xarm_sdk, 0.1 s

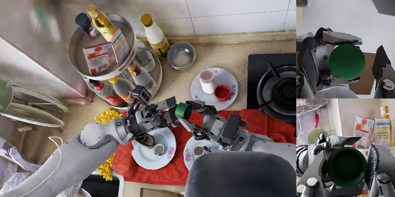R 352 138 349, 34 75 56, 93 -34 -11, 46. L 367 164 333, 40 -91 6, 18 15 97, 61. Camera 117 -10 1131, 31 30 -90, 10 -96 -28
right.set_servo_cartesian([352.1, 138.4, 349.3, -11.5, -55.0, -100.3])
right.set_gripper_position(327)
left.set_servo_cartesian([367.2, 164.3, 333.4, 86.2, 12.8, 22.8])
left.set_gripper_position(433)

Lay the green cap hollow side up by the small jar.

right.set_servo_cartesian([339.4, 110.8, 337.6, -11.3, -57.4, -100.0])
right.set_gripper_position(10)
left.set_servo_cartesian([367.5, 164.5, 333.5, 86.2, 12.8, 22.8])
